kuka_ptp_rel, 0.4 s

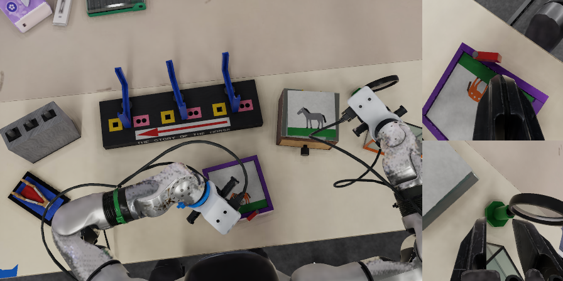R joints -34 -90 28 3 43 33 23, 350 -339 124, 71 -1 -71, 45 -76 46, 23. L joints -64 46 -61 -31 -16 20 -59, 162 -41 99, -29 -60 -74, -66 69 -30, 0. Camera 70 17 958, 28 -3 -96, -11 -99 0

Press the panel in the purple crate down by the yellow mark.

R: PTP_REL {A1 -8.43, A2 3.18, A3 1.42, A4 1.75, A5 4.25, A6 11.43, A7 11.38}
R: GRIP(23.2)
L: PTP_REL {A1 -6.16, A2 -3.83, A3 -3.29, A4 6.24, A5 6.49, A6 -12.22, A7 -6.80}
